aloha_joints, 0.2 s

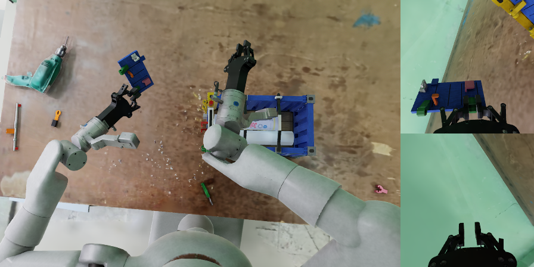R joints 136 9 -128 -101 -56 -27 60, 583 -25 379, 97 -6 -25, -17 57 -80, 17. L joints 24 64 -16 -120 -7 0 -23, 461 262 212, 82 -49 -29, -49 -35 -80, 11. Camera 265 32 1150, 12 2 -99, 16 -99 0
[0.419, 1.118, -0.280, -2.092, -0.122, 0.004, -0.401, 0.16, 2.376, 0.159, -2.237, -1.767, -0.978, -0.475, 1.047, 0.25]

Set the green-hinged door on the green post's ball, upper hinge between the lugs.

[0.104, 1.206, 0.009, -2.074, -0.074, 0.112, -0.358, 0.00, 2.366, 0.114, -2.266, -1.743, -1.049, -0.476, 1.057, 0.23]
